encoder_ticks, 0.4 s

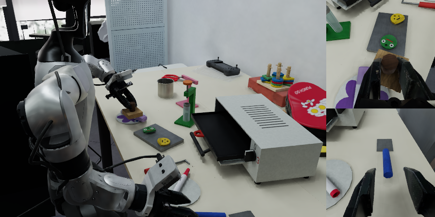R joints 60 -93 13 -15 82 -53 -5, 190 -352 70, 90 -7 -43, -7 -100 1, 39. L joints 24 59 23 -44 -36 36 -48, 198 149 84, 43 -69 -58, -85 -52 -1, 21. Camera -17 -776 510, 30 85 -42, 94 -33 0
2733,992,2198,1874,2987,1442,1990,39,2320,2717,2304,1553,1639,2453,1505,21

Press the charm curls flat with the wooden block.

2733,992,2198,1874,2987,1442,1990,40,2272,2720,2260,1526,1617,2498,1555,0
